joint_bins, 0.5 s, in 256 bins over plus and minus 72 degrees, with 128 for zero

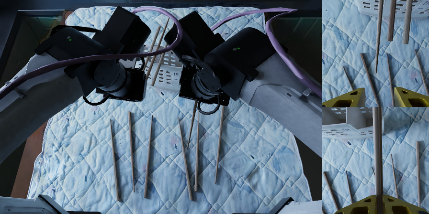R joints 40 88 84 -67 14 51, 284 -75 207, 39 2 -92, -20 -97 -11, 5. L joints -35 87 81 -63 -6 -25, 288 82 200, 35 -11 -93, -16 -99 6, 27. Camera -1 0 698, 44 2 -90, 1 -100 -2

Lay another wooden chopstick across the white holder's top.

126 179 187 118 129 133 0 108 99 69 160 117 91 77
